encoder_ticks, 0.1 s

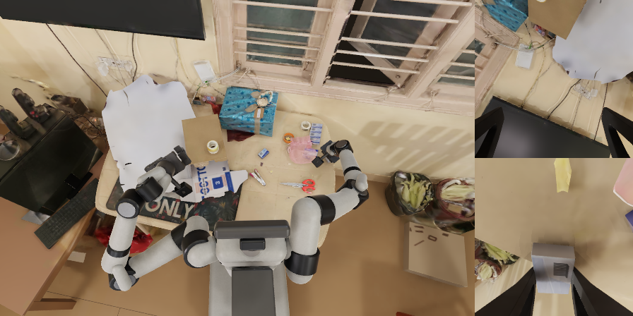R joints -39 46 -39 -58 -57 -26 -53, 505 -439 20, 15 -23 -96, 85 53 0, 31. L joints 41 73 126 -140 30 -35 -92, 280 254 468, 77 2 -63, -35 85 -40, 89. Camera -153 21 1267, 47 2 -88, -1 -100 -2
1608,2573,1601,1388,1405,1757,1447,31,2518,2878,3478,457,2388,1651,1002,89

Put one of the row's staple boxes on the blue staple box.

1591,2598,1587,1358,1434,1759,1425,22,2518,2878,3478,457,2388,1651,1002,89
